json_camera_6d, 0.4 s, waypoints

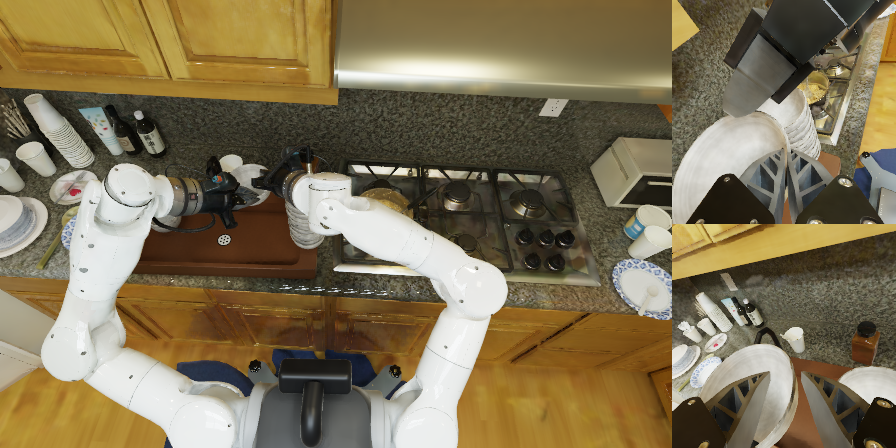R -158 -124 891, -51 -30 81, 86 -13 49, 25. L -188 -63 886, 61 -5 79, 38 89 -23, 2. Camera 1113, 2 -56 -83
{"right": {"position": [-0.158, -0.124, 0.891], "rotation": [0.047, -0.946, -0.321, 0.861, -0.125, 0.494], "gripper": 0.025}, "left": {"position": [-0.188, -0.063, 0.886], "rotation": [0.693, -0.443, -0.569, 0.381, 0.895, -0.233], "gripper": 0.002}}

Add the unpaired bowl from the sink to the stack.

{"right": {"position": [-0.167, -0.121, 0.916], "rotation": [0.036, -0.937, -0.348, 0.860, -0.148, 0.488], "gripper": 0.026}, "left": {"position": [-0.187, -0.065, 0.885], "rotation": [0.691, -0.445, -0.570, 0.382, 0.894, -0.235], "gripper": 0.000}}
